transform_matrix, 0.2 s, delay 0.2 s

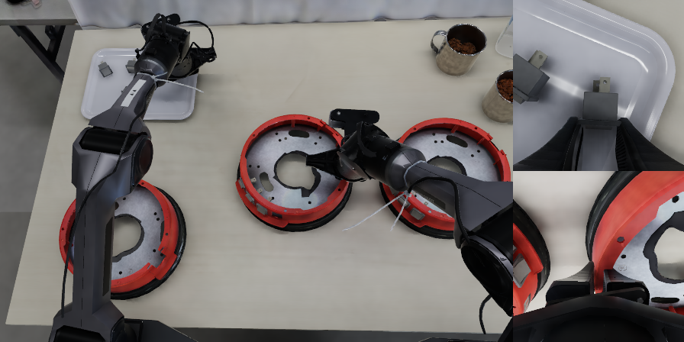R 338 -104 63, 27 -2 -96, 5 100 0, 8. L 582 262 27, 36 16 -92, 38 -92 -1, 24. Camera 0 1 853, 38 8 -92, 6 -100 -7
right matrix: -0.961 0.054 0.270 0.338 0.051 0.999 -0.016 -0.104 -0.270 -0.001 -0.963 0.063; gripper: 0.008
left matrix: 0.851 0.384 0.357 0.582 0.351 -0.923 0.158 0.262 0.391 -0.009 -0.921 0.027; gripper: 0.024

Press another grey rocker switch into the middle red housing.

right matrix: -0.969 0.045 0.245 0.331 0.038 0.999 -0.031 -0.105 -0.246 -0.021 -0.969 0.054; gripper: 0.000
left matrix: 0.891 0.300 0.341 0.561 0.263 -0.953 0.152 0.235 0.371 -0.046 -0.928 0.068; gripper: 0.017
